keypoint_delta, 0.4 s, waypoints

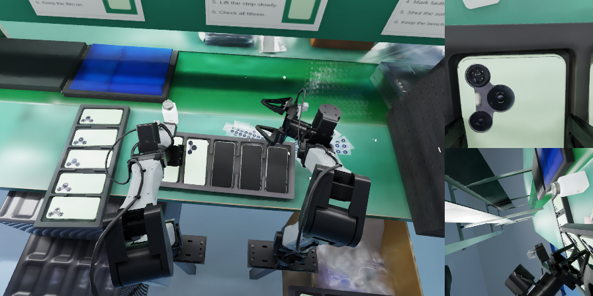R 131 613 478, -86 5 50, -6 98 -21, 98. L -166 754 433, 9 79 61, 99 -2 -13, 74. Camera 832, 1 86 51, 100 -1 0

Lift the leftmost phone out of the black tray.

R499500499501495502500504499 L501501500494502498503502495
